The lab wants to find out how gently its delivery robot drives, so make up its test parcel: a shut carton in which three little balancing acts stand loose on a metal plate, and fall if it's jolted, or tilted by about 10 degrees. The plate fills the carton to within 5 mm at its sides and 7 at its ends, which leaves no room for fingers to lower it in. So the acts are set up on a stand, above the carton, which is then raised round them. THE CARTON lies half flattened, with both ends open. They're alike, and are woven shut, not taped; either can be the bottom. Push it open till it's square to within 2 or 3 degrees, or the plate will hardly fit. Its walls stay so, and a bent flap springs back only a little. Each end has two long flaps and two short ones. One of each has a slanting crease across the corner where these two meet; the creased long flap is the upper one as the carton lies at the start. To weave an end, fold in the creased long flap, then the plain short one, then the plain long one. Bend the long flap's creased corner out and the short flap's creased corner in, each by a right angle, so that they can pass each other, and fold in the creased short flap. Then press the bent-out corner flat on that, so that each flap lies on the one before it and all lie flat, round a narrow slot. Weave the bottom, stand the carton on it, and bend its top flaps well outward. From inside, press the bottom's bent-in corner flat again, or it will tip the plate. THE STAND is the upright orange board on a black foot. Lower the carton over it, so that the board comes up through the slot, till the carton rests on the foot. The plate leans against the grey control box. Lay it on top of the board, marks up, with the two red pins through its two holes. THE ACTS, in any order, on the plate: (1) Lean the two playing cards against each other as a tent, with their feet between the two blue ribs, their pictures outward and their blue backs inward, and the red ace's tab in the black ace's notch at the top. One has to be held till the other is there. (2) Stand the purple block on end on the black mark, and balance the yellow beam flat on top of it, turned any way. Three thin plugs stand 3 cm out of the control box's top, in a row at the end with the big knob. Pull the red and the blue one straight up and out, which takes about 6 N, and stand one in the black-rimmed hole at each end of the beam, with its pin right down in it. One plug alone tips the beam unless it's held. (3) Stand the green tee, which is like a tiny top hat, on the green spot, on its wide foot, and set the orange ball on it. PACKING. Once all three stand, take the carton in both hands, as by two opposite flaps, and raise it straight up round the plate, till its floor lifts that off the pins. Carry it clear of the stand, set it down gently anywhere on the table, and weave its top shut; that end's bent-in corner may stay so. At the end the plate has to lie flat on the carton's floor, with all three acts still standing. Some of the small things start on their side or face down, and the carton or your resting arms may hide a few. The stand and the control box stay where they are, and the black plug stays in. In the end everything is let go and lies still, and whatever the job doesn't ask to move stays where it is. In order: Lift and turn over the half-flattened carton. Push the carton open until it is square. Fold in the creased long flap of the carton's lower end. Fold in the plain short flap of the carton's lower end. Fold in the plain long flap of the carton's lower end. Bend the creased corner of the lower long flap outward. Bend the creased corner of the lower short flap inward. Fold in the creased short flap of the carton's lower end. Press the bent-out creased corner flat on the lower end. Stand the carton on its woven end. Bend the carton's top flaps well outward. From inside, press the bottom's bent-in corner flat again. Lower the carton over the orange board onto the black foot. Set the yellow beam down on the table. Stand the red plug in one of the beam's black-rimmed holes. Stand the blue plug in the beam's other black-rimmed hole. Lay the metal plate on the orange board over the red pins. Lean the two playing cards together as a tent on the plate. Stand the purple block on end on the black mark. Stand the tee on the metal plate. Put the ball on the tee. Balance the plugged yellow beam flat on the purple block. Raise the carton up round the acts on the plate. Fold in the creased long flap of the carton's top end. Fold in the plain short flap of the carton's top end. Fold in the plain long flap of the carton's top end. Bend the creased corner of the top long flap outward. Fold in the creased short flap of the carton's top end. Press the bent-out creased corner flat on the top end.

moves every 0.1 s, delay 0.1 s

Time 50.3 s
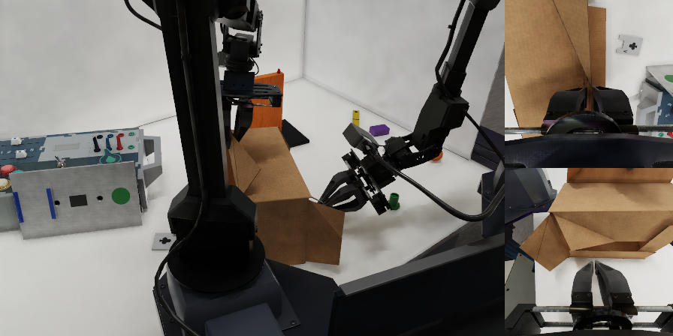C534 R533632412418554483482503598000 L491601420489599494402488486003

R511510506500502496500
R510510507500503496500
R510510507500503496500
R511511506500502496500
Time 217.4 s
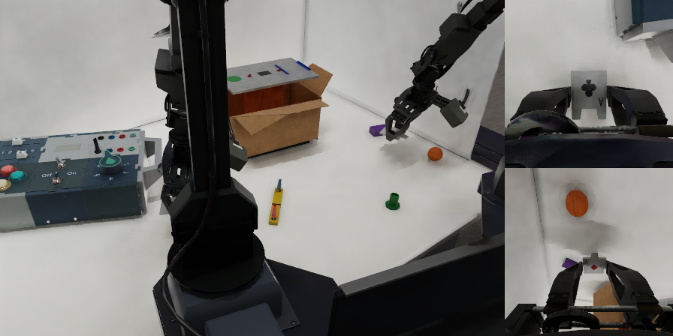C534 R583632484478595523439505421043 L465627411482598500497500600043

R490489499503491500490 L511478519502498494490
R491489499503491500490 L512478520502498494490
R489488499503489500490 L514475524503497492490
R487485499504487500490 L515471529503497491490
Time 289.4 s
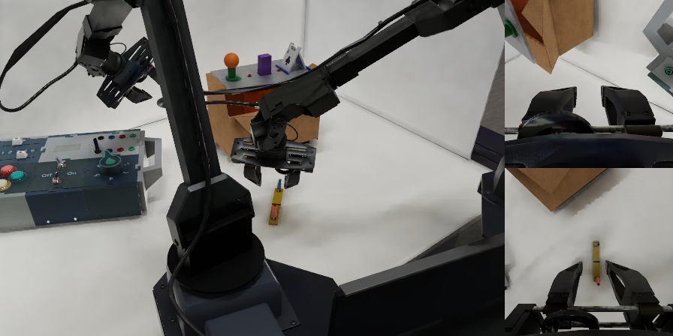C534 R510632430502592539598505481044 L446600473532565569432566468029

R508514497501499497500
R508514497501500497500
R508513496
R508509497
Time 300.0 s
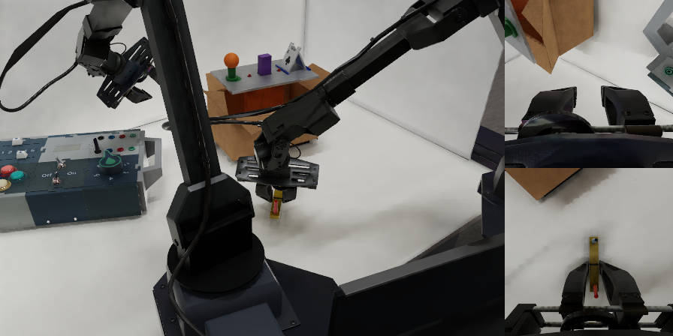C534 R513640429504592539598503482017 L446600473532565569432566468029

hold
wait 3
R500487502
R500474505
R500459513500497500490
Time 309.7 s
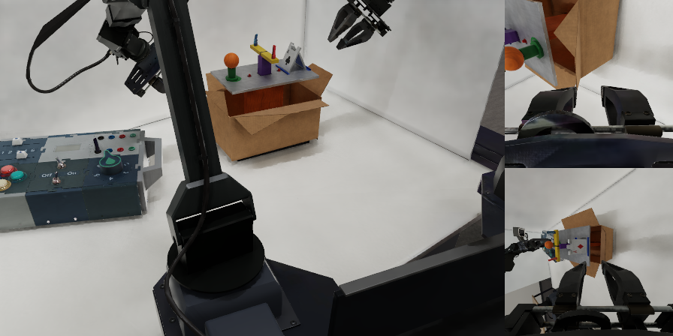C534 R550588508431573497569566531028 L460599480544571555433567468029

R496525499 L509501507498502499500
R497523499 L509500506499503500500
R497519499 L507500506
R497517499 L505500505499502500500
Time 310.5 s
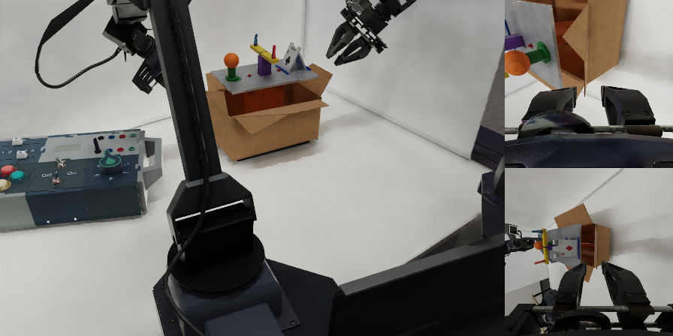C534 R549598509431572496568567531028 L464599482547572551433567468029

R497511498 L504499504
R498508498 L503500504
R498506498 L502500503
R498506498 L501500503
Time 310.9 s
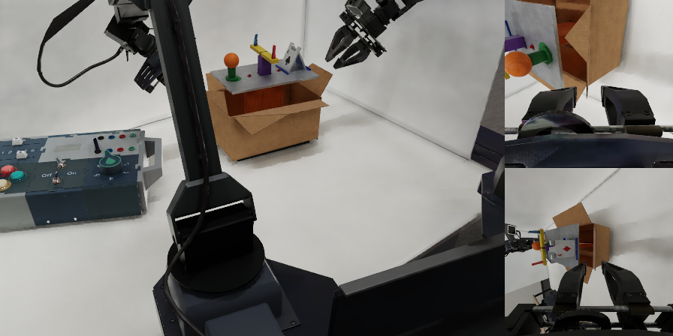C534 R549599509430572496568567530028 L465599483547572550433566467029

R498506498 L501500503
R499506498 L501500503
R499503498 L501500502
R499502499
hold
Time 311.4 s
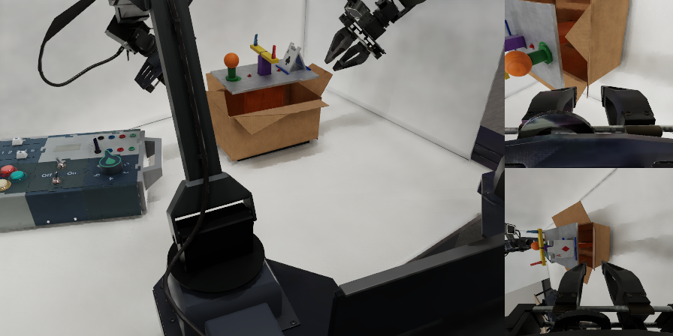C534 R549601509430571495567568529028 L465599483547573550432566468029

hold
hold
hold
R494506498 L505507503
R490513496 L508513506
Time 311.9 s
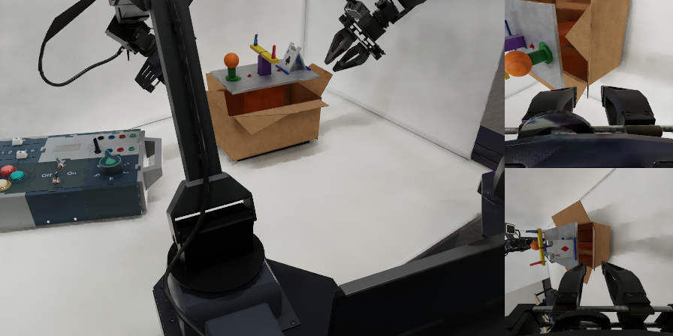C534 R549601509430571494567568529028 L465600484547573550432566468029

R487514494 L511515508
R489509494 L508510505
R490507494 L506508503
R492508495 L504508503
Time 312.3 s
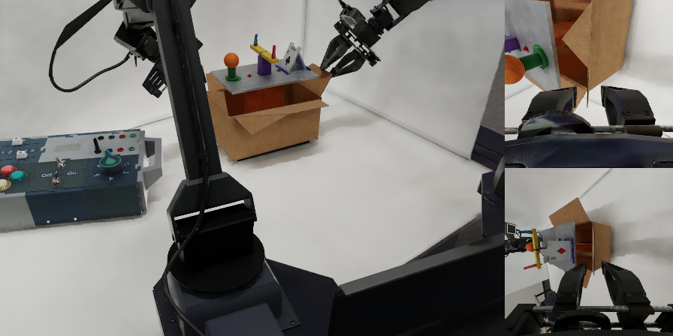C534 R546605508430571495567568529028 L468604486547573550433566467029

R491508495 L505509503
R491507496 L505508502
R492507495 L505507502
R492507495 L505508502
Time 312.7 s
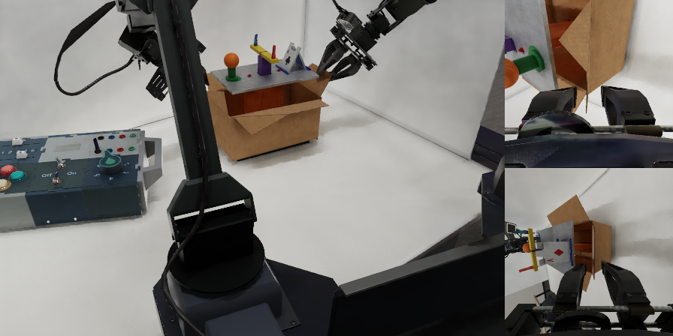C534 R544607507430571495567568529028 L470606487547573550433566467029

R493506496 L505507502
R494504496 L503505500
R495501496 L502502500
R497501497500499500486 L500502499500502500485
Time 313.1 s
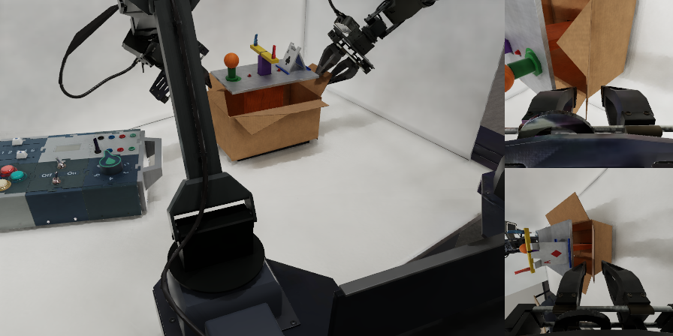C534 R543609507430571495567568529028 L471608488547573550433566467029

R497501497500500500486 L499502499500502500485
R497501497500500500478 L499500499501502500478
R497500498500500500484 L498499499501501500485
R498500498 L498499499
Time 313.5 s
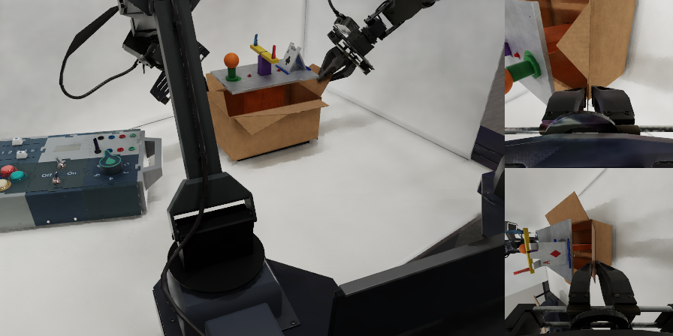C534 R543609507430571495567568528003 L471608488548573549432566468003

R499500498 L498499499
R499500498
R498500499
R499500498
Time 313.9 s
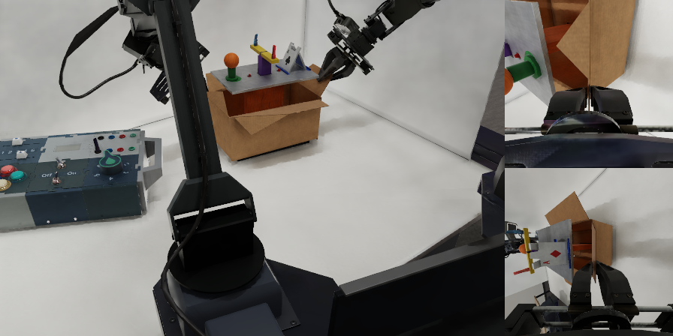C534 R543609507430571495567568528002 L471608488548572549432566469002

R499500498
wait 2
R499496499 L500496500
R499491499 L500493499
R499485499 L499485500
R500478500 L500479500
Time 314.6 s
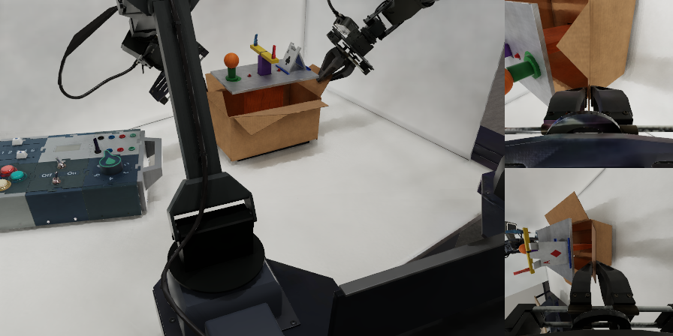C534 R543609506430572495568568528002 L471608487549573549432567469002

R499474502 L500473501
R499470502 L500469501
R499473504 L500472501
R499475503 L500475501
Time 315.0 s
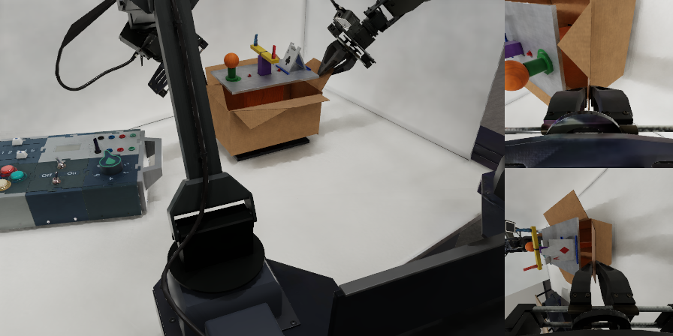C534 R543604505431572494568568528002 L471603487549573548432566468002

R498481504 L499481502
R499485505 L499485503
R499488504 L499488502
R499488505 L499488502
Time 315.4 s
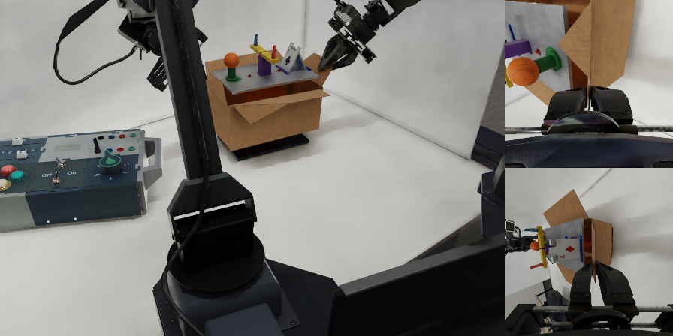C534 R543602505431572494568568528002 L471601487549573548432566469002

R499488505 L500488502
R499489505 L499490502
R500492504 L500494502
R500495503 L501497502
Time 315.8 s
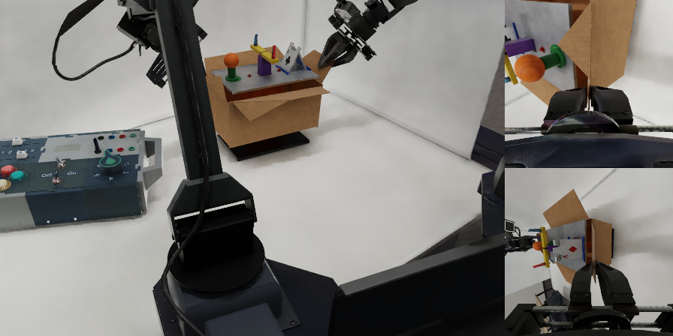C534 R542600505431572494568568529002 L471598487549573549432566469002

R500497503 L501498501
R500497502
R500498502
R500498502
R500498502
R500498502
R500498502
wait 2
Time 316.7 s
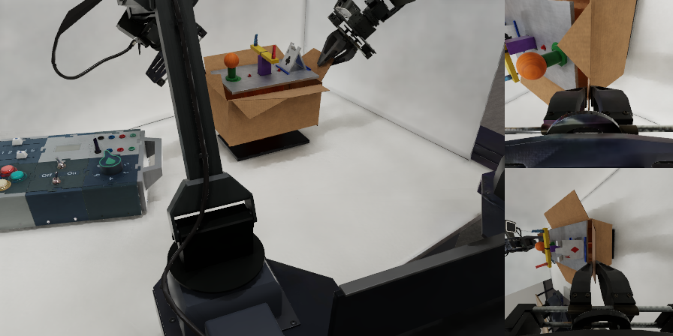C534 R542599505430571494567568529002 L470598487548572549432566469002

hold
R503498503 L503498502499500500499
R505495504498500499498 L504495503498500499499
R505492503 L505493502
R505494501 L504493502498501500499
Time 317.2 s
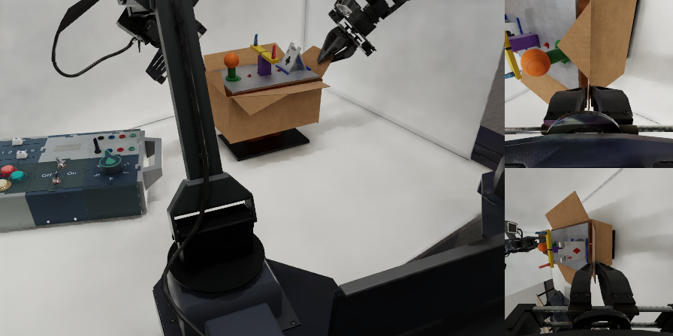C534 R542597507430571494567569528002 L471596488548572549433567468002

R504494500 L503494500
R503494499 L502494499
R503491499 L502490499
R502488499 L501488498
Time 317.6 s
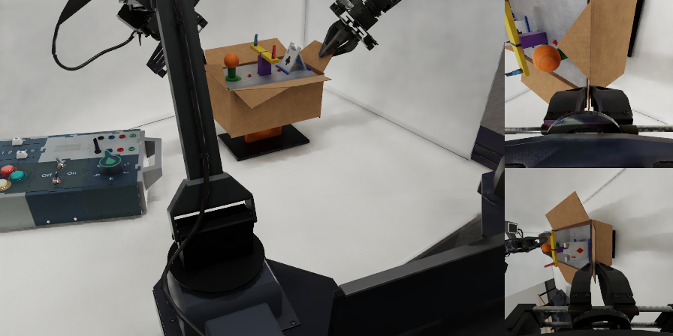C534 R543594507430571494567569527002 L471593489548573549433567467002

R502482499 L502482498
R502478499 L501477498
R502472499 L501472498
R501470498 L501469498
